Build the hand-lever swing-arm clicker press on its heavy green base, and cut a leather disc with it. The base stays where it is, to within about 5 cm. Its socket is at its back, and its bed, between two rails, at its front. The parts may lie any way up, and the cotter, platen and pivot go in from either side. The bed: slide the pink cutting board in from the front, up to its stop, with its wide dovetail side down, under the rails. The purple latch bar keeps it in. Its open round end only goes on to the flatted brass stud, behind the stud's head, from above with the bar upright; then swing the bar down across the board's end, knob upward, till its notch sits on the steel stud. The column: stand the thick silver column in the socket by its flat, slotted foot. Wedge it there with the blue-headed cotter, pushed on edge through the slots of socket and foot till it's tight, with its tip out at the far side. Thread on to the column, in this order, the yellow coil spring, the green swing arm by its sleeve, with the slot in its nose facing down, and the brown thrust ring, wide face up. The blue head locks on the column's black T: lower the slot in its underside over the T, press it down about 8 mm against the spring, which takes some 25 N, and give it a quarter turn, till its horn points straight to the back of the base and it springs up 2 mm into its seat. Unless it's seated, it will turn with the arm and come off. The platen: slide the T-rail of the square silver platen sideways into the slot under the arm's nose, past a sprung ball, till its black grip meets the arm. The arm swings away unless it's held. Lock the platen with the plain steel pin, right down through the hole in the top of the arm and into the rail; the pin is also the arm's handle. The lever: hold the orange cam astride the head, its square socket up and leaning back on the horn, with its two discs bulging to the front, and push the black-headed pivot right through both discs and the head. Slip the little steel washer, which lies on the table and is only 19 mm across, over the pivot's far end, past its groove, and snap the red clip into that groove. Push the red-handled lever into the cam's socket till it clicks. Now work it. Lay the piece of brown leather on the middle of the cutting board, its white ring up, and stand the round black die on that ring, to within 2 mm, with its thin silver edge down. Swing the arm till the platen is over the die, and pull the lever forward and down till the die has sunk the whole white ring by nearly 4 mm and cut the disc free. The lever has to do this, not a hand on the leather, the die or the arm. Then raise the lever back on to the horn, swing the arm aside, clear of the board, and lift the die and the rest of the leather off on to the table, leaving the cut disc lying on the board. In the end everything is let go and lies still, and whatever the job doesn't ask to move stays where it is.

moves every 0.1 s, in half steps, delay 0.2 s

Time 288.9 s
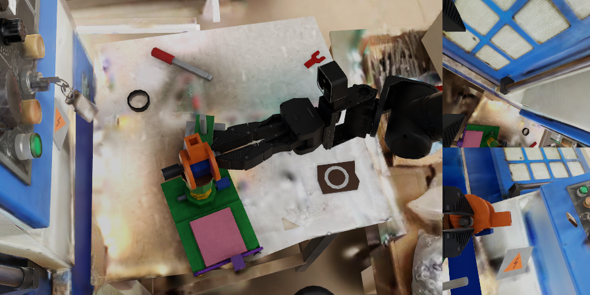C568 R499711330407500464466528590019e617656332 L448629233468584544581500559108e483596131

R505496503
R510498504
R511500505
R511500505
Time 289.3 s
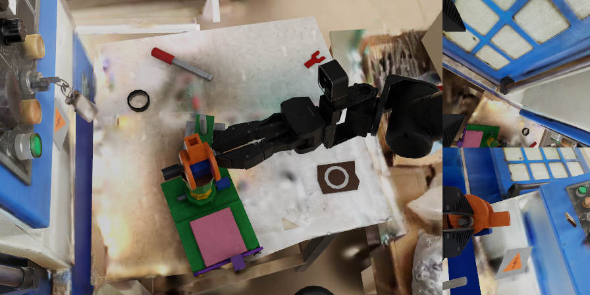C568 R500710331407500464466528590019e617656332 L448629233468584544581500559108e483596131

R508500505
R506500506
R502502504
R501504503
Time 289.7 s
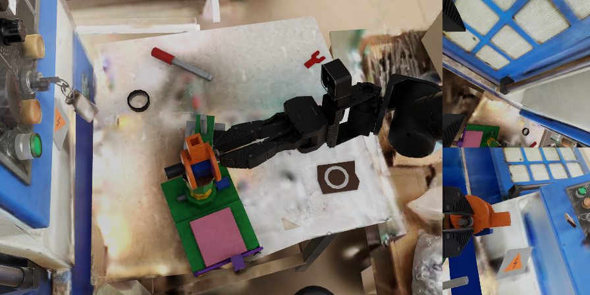C568 R501710331407500464465528590019e618656331 L448629233468584544581500559108e483596131

R501504503
R501504503
R501504503
R502504501
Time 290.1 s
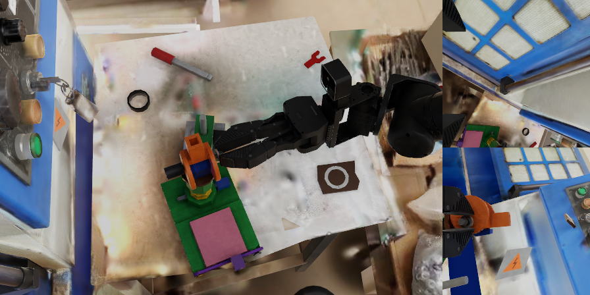C568 R500710331407499464465528590019e618656331 L448629233468584544581500559108e483596131

R503504502
R503504502
R503504502
R503504502
R503504502
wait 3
R500502500507502485490
R500500500511504471490
R496486502514502471490
R497486501514502471490
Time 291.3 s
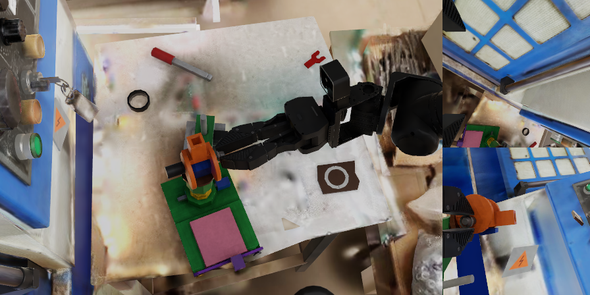C568 R501712331407511466470528591019e622653329 L448629233468584544581500559108e483596131

R493488500509502482490
R491488499
R494494499
R496498500
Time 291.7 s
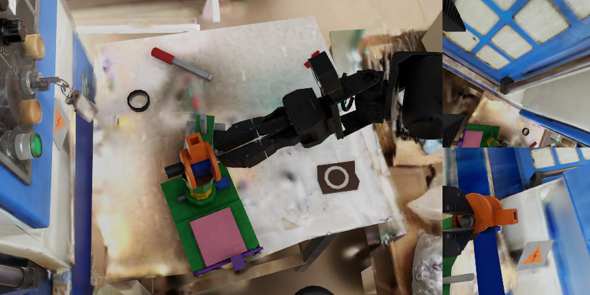C568 R500711331409526468475527593019e629649325 L448629233468584544581500559108e483596131

R497498498
R497500498
R497502498
R497504498
R497504498496498514490
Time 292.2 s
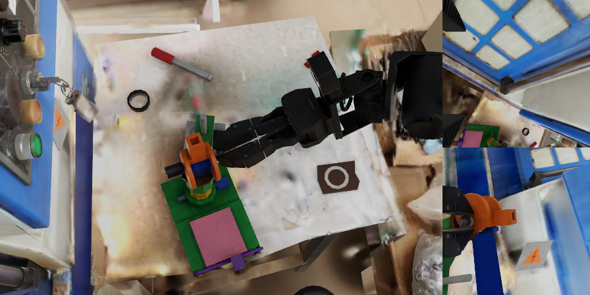C568 R500711331409526468475527593019e627649325 L448629233468584544581500559108e483596131

R497504498491498530490
R499510497487500532490
R499510494486500529490
R497510493492500516490
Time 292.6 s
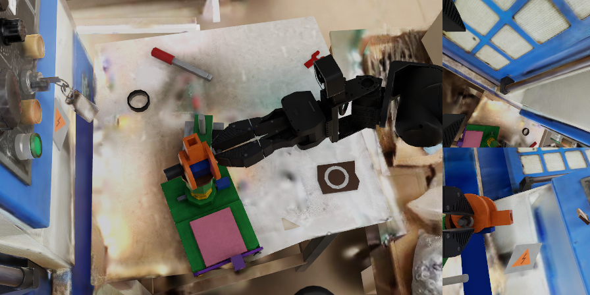C568 R499710331406508467470526592019e622653329 L448629233468584544581500559108e483596131

R497508493
R500504496
R499504497
R499504497
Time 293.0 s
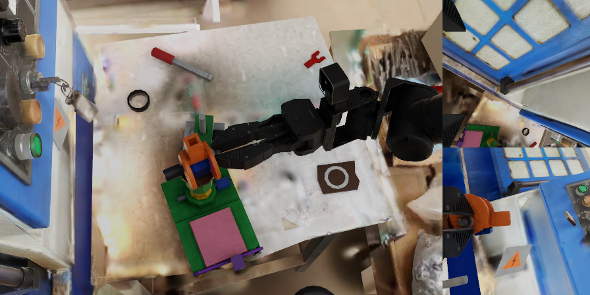C568 R499711331406499467468527591019e617656332 L448629233468584544581500559108e483596131

R500504496
R500504496
R500504496
R500504496
R500504496
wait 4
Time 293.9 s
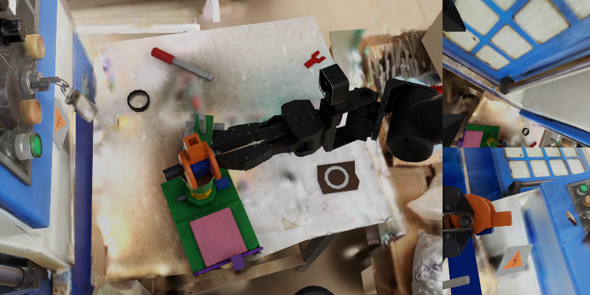C568 R499711331406500467468527591019e617657332 L448629233468584544581500559108e483596131

R502500501
R503502502
R507502504
R508502505
R510500506
R509500508
R506502506
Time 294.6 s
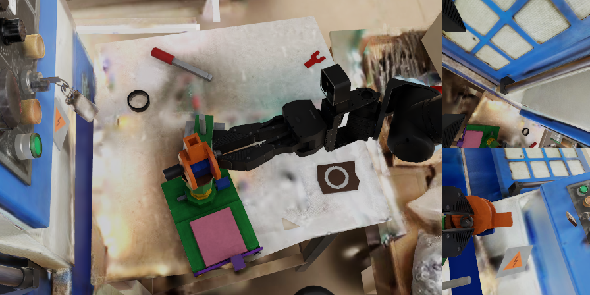C568 R500711331406500466467527591019e617656332 L448629233468584544581500559108e483596131

R504502505
R501500503
R500498504
R498498503
R495496504
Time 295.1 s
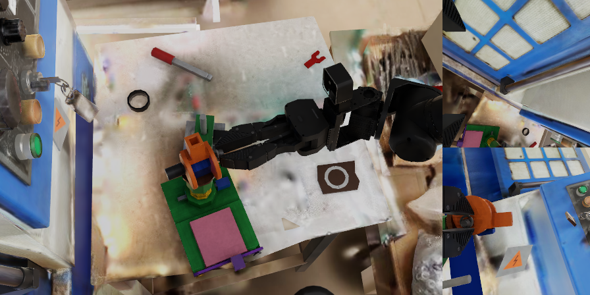C568 R501711331406500466468527591019e617656332 L448629233468584544581500559108e483596131

R496496502
R496496502
R498496503
R498496503
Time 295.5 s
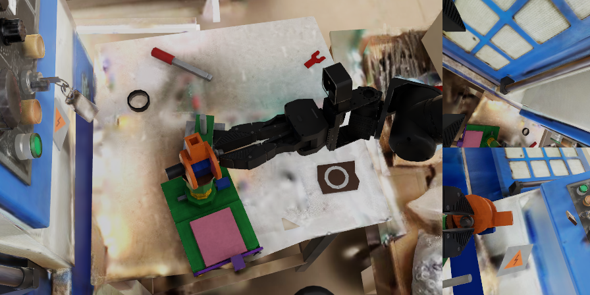C568 R500711331406500467468527591019e617656332 L448629233468584544581500559108e483596131

R498496503
R498496503
R498496503
R498496503
R499496502
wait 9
R498502499
hold
hold
hold
hold
R497502501
hold
hold
hold
hold
